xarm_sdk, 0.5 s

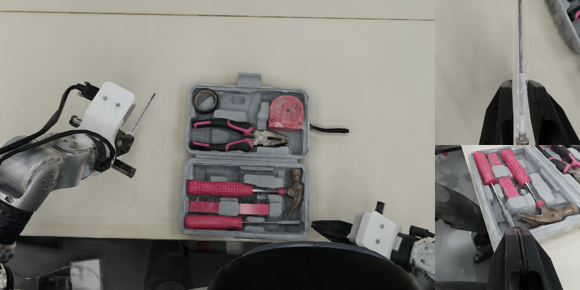R 154 -97 51, 27 85 -45, 95 -31 -1, 0. L 265 196 68, 45 -20 -87, -40 -92 0, 11. Camera 76 46 728, 27 2 -96, 7 -100 0
right.set_servo_cartesian([154.1, -97.3, 51.4, -179.2, -63.5, 71.5])
right.set_gripper_position(0)
left.set_servo_cartesian([265.0, 195.9, 67.7, -179.8, -29.7, -23.7])
left.set_gripper_position(115)

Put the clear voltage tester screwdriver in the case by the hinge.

right.set_servo_cartesian([154.1, -97.2, 51.4, -179.1, -63.6, 71.3])
left.set_servo_cartesian([253.6, 141.2, 66.2, -179.8, -30.0, -46.7])
left.set_gripper_position(0)
